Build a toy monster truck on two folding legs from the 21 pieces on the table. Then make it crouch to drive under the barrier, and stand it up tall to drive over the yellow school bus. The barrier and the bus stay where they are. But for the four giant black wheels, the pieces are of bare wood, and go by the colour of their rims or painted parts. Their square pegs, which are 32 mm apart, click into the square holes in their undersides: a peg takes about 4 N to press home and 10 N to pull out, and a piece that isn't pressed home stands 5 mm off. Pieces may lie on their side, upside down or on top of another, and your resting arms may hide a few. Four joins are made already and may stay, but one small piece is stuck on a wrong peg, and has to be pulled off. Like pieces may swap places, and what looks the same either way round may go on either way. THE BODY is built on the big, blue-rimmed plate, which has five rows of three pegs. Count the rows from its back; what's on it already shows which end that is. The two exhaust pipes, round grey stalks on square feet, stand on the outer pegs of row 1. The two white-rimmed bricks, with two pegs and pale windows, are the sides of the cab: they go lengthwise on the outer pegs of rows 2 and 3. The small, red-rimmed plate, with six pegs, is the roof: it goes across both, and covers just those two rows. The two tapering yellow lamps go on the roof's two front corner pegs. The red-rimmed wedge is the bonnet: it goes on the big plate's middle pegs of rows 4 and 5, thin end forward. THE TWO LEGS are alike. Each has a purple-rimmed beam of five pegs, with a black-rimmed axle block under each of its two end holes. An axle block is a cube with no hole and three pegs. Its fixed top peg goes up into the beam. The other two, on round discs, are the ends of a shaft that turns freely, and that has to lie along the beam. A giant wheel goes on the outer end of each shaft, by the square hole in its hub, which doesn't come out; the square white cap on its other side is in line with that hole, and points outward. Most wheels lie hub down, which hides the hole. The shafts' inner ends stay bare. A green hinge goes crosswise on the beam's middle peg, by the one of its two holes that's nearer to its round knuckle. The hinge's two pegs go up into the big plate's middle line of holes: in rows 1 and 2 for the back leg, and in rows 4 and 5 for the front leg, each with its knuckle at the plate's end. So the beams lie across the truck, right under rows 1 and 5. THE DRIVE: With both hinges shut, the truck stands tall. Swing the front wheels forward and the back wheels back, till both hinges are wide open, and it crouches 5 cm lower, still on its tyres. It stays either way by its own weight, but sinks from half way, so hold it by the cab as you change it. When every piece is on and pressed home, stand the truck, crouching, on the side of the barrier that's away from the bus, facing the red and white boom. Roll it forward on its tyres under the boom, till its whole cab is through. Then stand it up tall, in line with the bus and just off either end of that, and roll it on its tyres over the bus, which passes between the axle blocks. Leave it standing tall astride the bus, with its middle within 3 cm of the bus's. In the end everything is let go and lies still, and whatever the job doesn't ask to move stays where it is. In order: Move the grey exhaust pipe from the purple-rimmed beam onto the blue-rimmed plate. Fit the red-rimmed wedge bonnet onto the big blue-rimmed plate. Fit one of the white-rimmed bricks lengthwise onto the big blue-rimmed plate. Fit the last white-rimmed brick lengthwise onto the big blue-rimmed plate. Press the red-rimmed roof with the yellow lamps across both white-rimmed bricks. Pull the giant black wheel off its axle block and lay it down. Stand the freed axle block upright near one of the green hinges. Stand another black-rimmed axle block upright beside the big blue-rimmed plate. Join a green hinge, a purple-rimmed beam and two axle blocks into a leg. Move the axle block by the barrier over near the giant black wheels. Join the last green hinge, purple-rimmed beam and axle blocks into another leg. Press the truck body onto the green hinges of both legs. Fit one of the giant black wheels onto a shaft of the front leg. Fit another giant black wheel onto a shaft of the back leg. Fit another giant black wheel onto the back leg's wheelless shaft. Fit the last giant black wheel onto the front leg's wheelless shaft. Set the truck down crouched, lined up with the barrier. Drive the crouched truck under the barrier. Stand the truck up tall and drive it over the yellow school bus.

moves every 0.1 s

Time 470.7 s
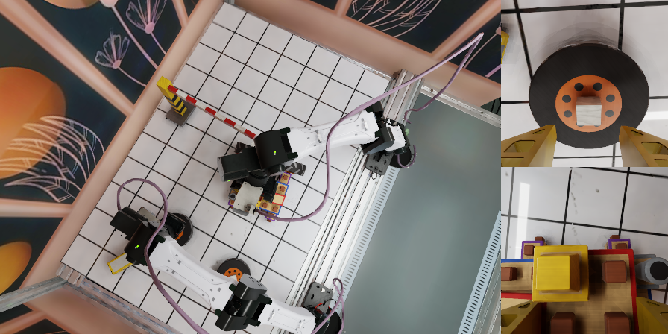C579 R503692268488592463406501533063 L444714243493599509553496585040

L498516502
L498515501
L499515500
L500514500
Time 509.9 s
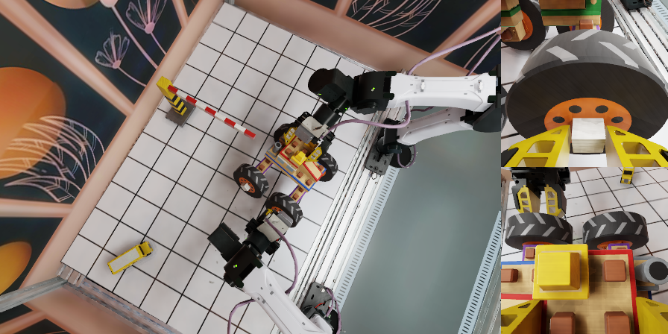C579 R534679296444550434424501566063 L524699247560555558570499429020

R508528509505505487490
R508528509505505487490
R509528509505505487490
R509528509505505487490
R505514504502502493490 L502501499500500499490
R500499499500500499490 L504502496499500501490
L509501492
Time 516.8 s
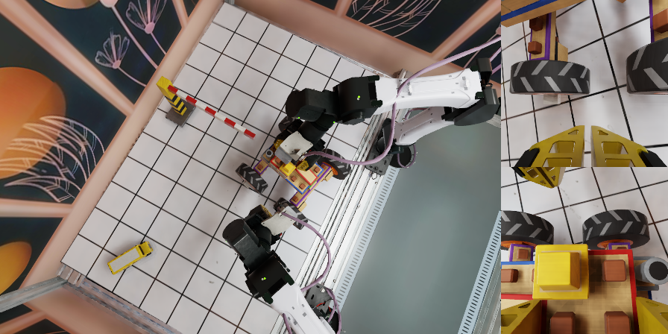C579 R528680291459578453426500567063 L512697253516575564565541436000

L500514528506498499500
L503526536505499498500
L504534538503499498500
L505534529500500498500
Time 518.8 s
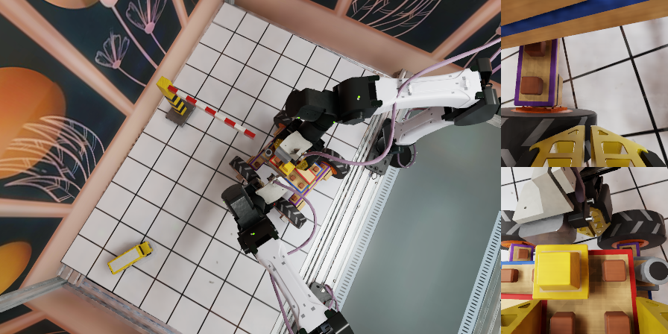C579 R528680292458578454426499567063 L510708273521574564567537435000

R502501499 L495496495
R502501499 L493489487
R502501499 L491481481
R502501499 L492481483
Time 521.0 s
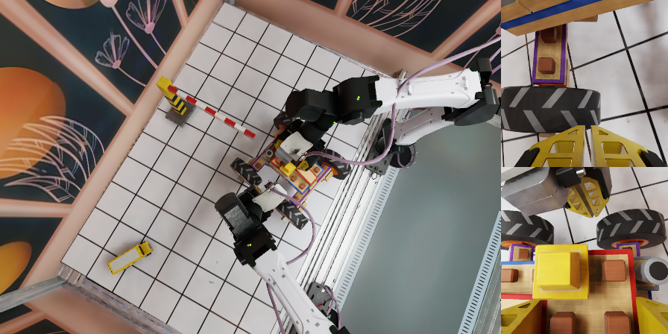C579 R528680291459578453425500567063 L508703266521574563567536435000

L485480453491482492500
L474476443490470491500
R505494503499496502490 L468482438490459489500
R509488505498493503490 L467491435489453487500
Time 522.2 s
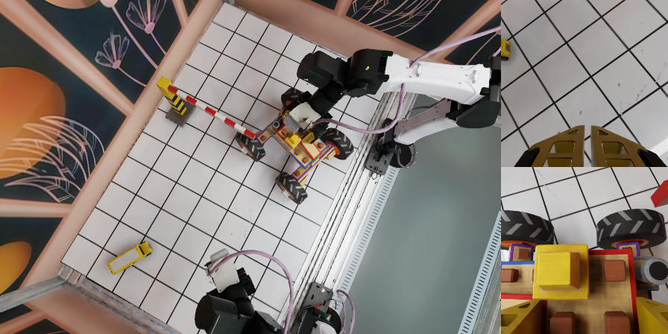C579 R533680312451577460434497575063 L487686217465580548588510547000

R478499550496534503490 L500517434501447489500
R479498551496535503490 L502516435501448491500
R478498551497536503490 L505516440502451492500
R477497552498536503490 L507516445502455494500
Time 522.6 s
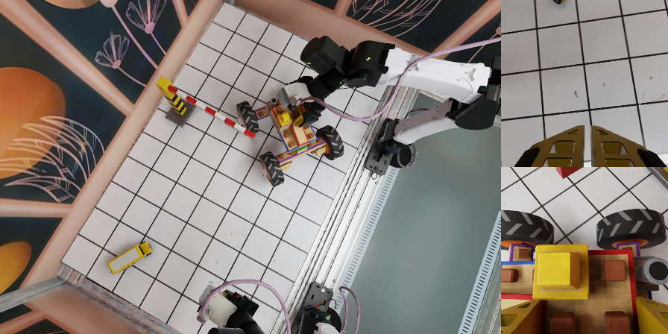C579 R529681325441577476461499592063 L487685202450581532557502582000

R477496552498537504490 L508516453502461495500
R476496554498537504490 L508516459501466496500
R476497556498538504490 L506514468501474497500
R475498557498539504490 L504513475500480498500
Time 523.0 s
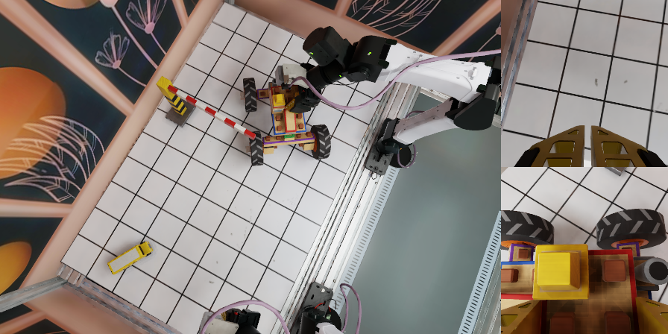C579 R528681337437577494492501600063 L487685193444580520531498595000

R473499558499539503490 L503513483499486497500
R470496558500539504490 L502514488498491497500
R469490557502536506490 L502514490498493497500
R469484556504534508490 L502514491497494497500
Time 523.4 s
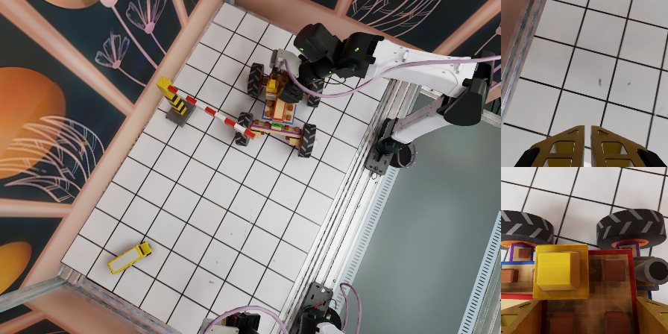C579 R524684347442581511523504597063 L487685192443580519526496596000

R472484551504530509490 L502514491497495497500
R474487547505527508490 L501514492497495497500
R477489539505521508490 L501511493497496498500
R478489533505516507490 L499505495498497499500
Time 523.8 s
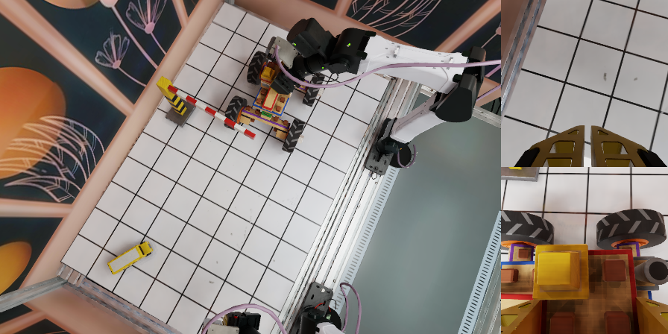C579 R522684353445581521541504591063 L488688190444582515523497597000

R479487528505512508490 L498501497
R479486526505509508490 L498500499
R481487524506508507490 L498500500
R481487524506508507490 L498500501
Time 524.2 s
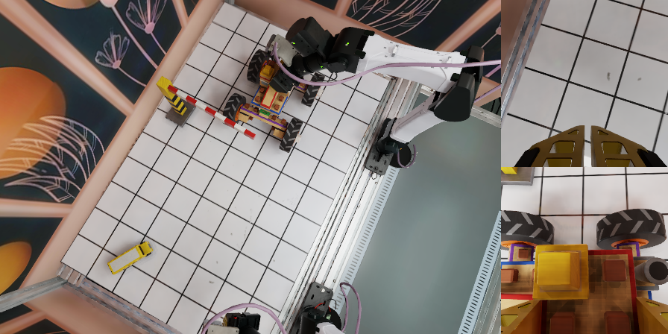C579 R521684354445581522543505590063 L488688190444582514521498598000

R481487523506507507490 L498500501
R481487523506507507490 L498500501
R483487521506506507490 L498500501
R487488516505505506490 L498500501
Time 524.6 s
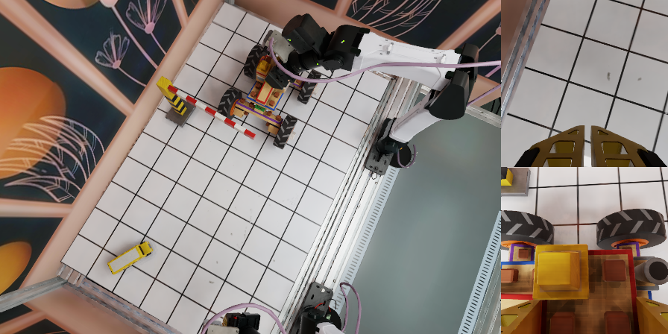C579 R518683358444579526547504588063 L488689190444582514521498598000

R491490510504503505490 L498500501
R494493504503501504490
R496497501
R498499499
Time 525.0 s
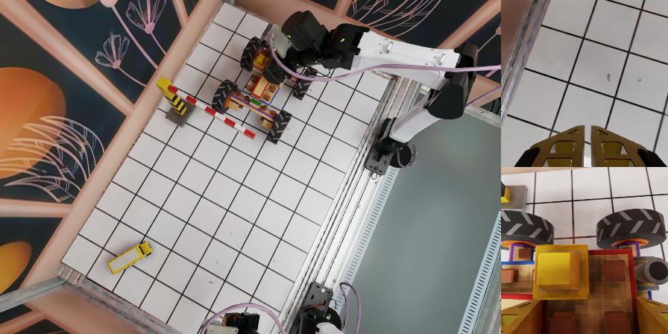C579 R516681360442576530549503587063 L488689190444582514521498598000

hold
R501501498
R501502498
R501504499501500498490
R501506499503500497490
R502510499504500496490
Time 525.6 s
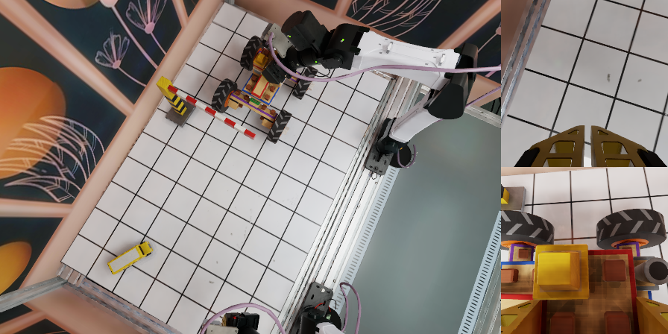C579 R516681360442575531549503587063 L488689190444582514521498598000

R502515498505500494490
R503522496504499493490
R505530494502498492490
R508542494499498491490
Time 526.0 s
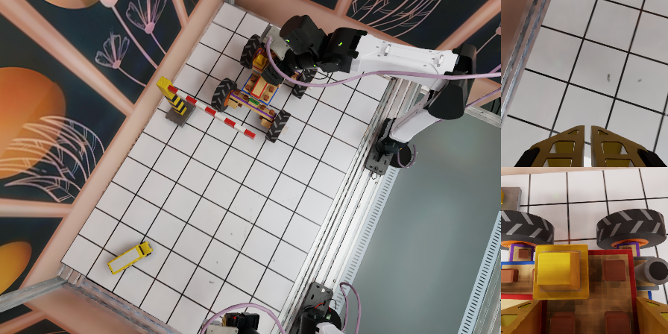C579 R516683360443575534550499587063 L488689190444582514521498598000

R511550493497498490490
R515559490494498488490
R518565488491498487490
R524575485488498484490
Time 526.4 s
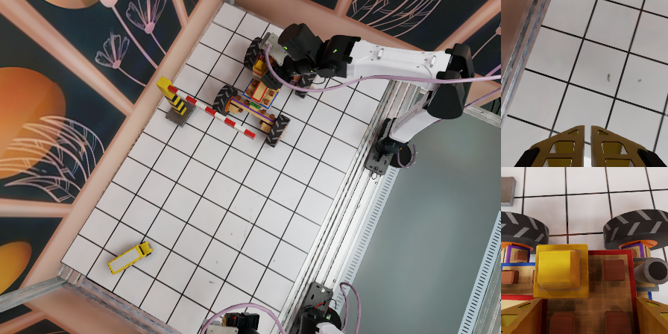C579 R516689360443575534550499587063 L488689190444582514521498598000

R530582483485498481490
R529576482486497481490
R530568482487497481490
R522547486491498487490
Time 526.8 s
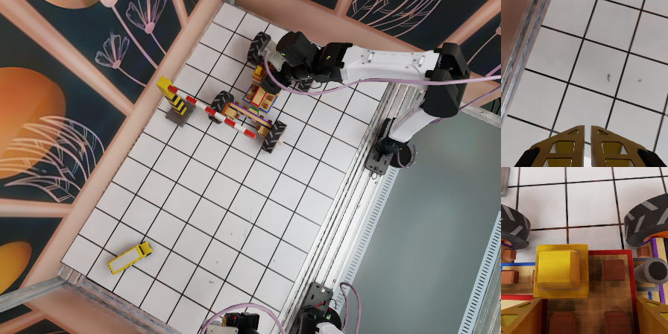C579 R516697360443576531550501587063 L488689190444582514521498598000

R514530490494498492490
R507515494496498497490
R500503498499499501490
R500503498
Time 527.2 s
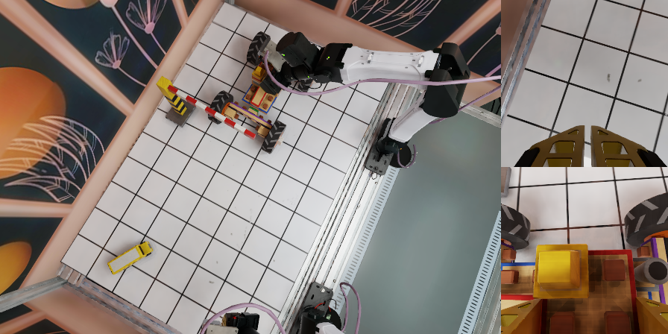C579 R515697360443576531550502587063 L488689190444582514521498598000

R501504498
R503506497
R503506497
R503506497
R503506497
R503506497
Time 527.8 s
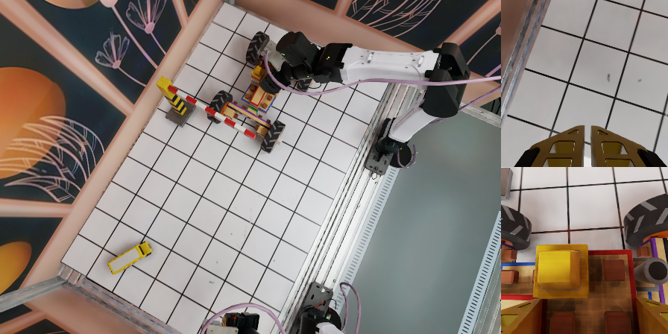C579 R515697360442575532550502587063 L488689190444582514521498598000

R503506497
R503506497
R503505497
R503505497
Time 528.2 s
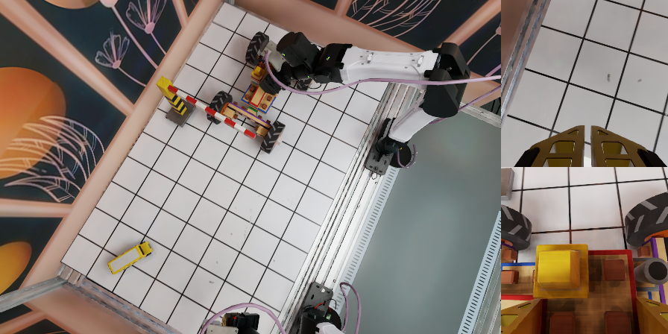C579 R515697360441575531549503587063 L488689190444582514521498598000

R504504498
R504504498
R504503499
R504503499
R504502499
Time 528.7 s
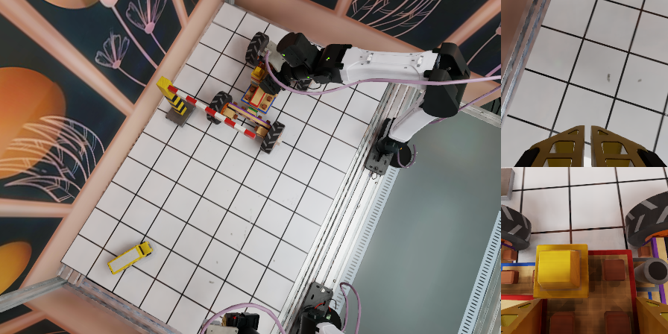C579 R515697360441575531549503587063 L488689190444582514521498598000

R497496497500499501520
R491490496500499504520
R492491496499499503515
R498500496
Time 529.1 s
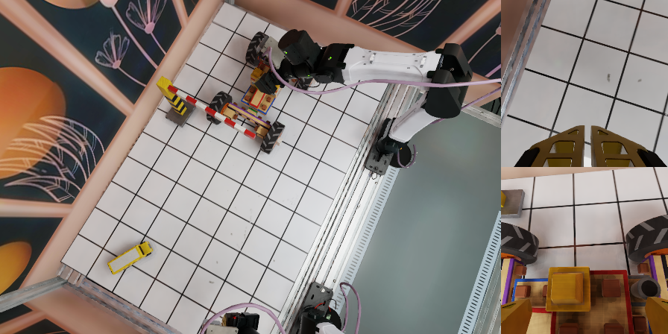C579 R512693361436569532549505587082 L488689190444582514521498598000

R516499490496500493500
R530492485496502489500
R537469481501502497500
R539453479506502505500
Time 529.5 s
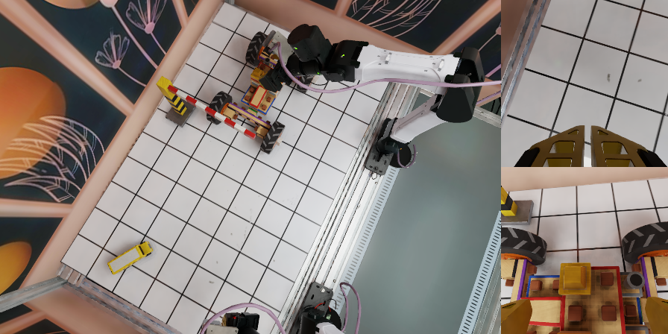C579 R516681358430563534548506588082 L488689190444582514521498598000

R538470476512503515500
R536497476516504520500
R534530479515504519493
R530537484514505520493
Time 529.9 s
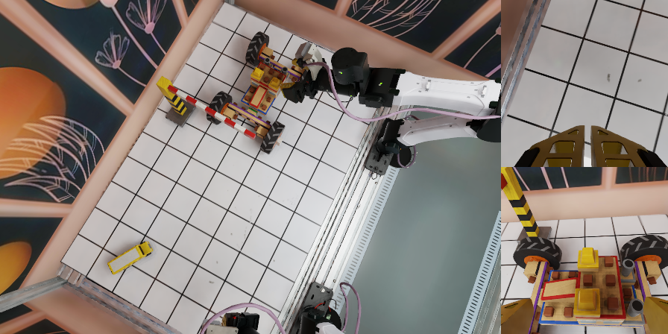C579 R530679348417539540545504589077 L488689190444582514521498598000

R522528491513505522500
R516518494513505523500
R507510498511504522500
R503508500510502519500
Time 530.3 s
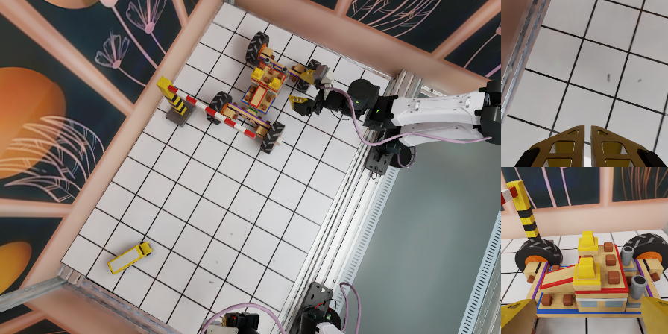C579 R536687344412518544545505589075 L488689190444582514521498598000

R497512504508502514500
R495515506506502510500
R493518508505502505500
R493521509503502502500
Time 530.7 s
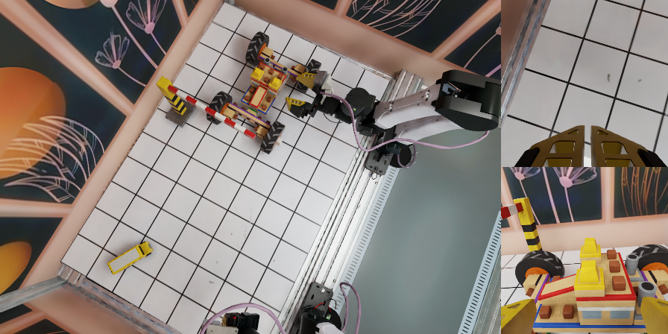C579 R534691345410501544544506589075 L488689190444582514521498598000

R492528512501503496500
R491536513498504490500
R493532510498503489500
R494526507498502491500
